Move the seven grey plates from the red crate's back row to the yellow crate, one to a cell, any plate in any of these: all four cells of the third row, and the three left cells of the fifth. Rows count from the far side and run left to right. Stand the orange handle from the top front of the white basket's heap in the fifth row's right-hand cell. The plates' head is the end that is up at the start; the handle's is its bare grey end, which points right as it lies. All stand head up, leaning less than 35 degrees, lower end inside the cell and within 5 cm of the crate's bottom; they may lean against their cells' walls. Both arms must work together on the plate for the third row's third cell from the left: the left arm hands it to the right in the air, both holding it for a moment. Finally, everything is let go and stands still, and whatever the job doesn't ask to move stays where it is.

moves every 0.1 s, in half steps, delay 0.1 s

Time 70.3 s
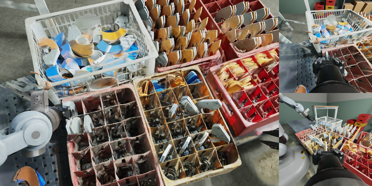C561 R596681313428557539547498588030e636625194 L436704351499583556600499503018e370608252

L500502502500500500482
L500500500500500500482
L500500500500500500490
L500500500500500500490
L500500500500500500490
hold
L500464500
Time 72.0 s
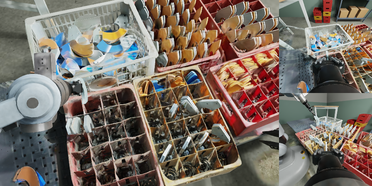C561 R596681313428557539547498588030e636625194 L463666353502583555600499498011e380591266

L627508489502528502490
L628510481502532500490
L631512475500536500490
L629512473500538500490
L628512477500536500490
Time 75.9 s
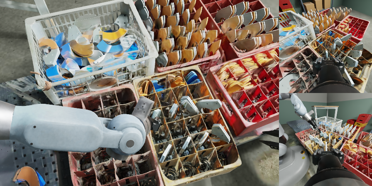C561 R596681313428557539547498588030e636625194 L518706343528583548587500450026e410603297

L500434500
L486400505
L468392501
L442412501
L424434498
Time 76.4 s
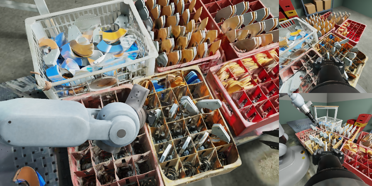C561 R596681313428557539547498588030e636625194 L511686343528583548587500450026e403595291

L434460494
L456472496
L480486496
L494494497
hold
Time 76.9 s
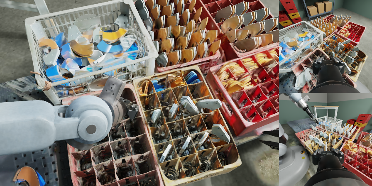C561 R596681313428557539547498588030e636625194 L500679342528583548587500450026e392592281

hold
hold
hold
hold
hold
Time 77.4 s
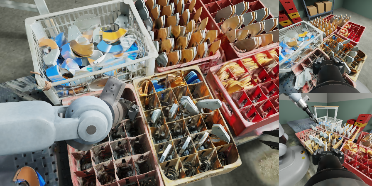C561 R596681313428557539547498588030e636625194 L500679342528583548587500450026e392591281

hold
hold
hold
hold
hold
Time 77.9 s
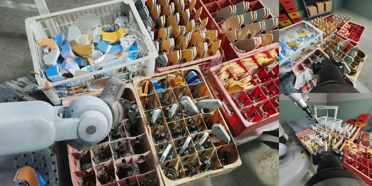C561 R596681313428557539547498588030e636625194 L500679342528583548587500450026e392591281

hold
hold
hold
hold
hold
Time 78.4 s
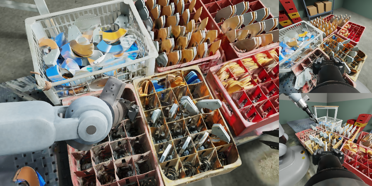C561 R596681313428557539547498588030e636625194 L500679342528583548587500450026e392591281

done
